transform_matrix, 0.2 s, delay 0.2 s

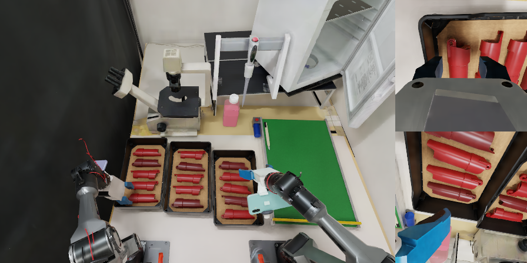R 279 -175 152, 49 11 -87, -24 97 0, 86. L 204 320 66, 15 -12 -98, 99 1 15, 45. Camera -117 25 1007, 56 2 -83, 1 -100 -2
right matrix: -0.840 -0.235 0.488 0.279 -0.206 0.972 0.114 -0.175 -0.501 -0.005 -0.865 0.152; gripper: 0.086
left matrix: 0.008 0.989 0.146 0.204 0.993 0.009 -0.122 0.320 -0.122 0.146 -0.982 0.066; gripper: 0.045

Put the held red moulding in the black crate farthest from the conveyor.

right matrix: -0.841 -0.234 0.488 0.279 -0.205 0.972 0.114 -0.175 -0.501 -0.004 -0.865 0.152; gripper: 0.087
left matrix: 0.045 0.927 0.371 0.236 0.992 0.002 -0.124 0.314 -0.116 0.374 -0.920 0.123; gripper: 0.075
